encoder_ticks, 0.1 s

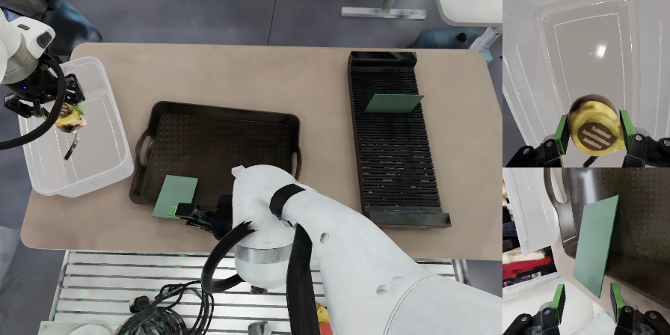R joints 87 16 -26 -127 144 152 -57, 306 179 54, 21 84 -50, -12 -49 -86, 55. L joints 4 -4 1 -127 1 124 -18, 514 451 130, 0 0 -100, 40 -92 0, 62. Camera 150 18 759, 37 1 -93, 3 -100 0
3037,2235,1750,603,3682,3782,1405,55,2088,1999,2060,600,2059,3455,1840,62

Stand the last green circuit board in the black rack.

3036,2268,1754,634,3686,3779,1416,56,2087,2022,2061,577,2059,3503,1839,23
